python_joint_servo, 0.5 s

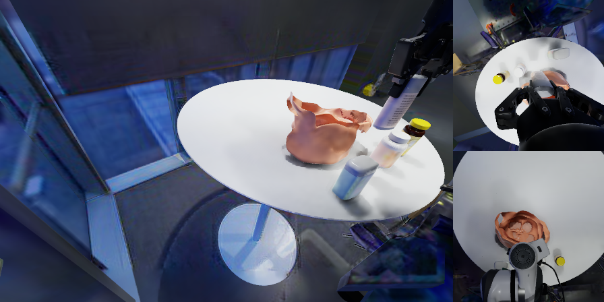R joints -5 -16 4 -153 4 134 21, 396 -9 212, -2 0 -100, 41 91 -1, 48. Camera 293 508 342, 64 -44 -63, -54 -84 3
arm.servo_j([-0.095, -0.273, 0.073, -2.662, 0.063, 2.347, 0.358])
arm.gripper.move(0.048)

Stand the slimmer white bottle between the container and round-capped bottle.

arm.servo_j([-0.062, -0.129, 0.129, -2.846, 0.079, 2.698, 0.447])
arm.gripper.move(0.008)
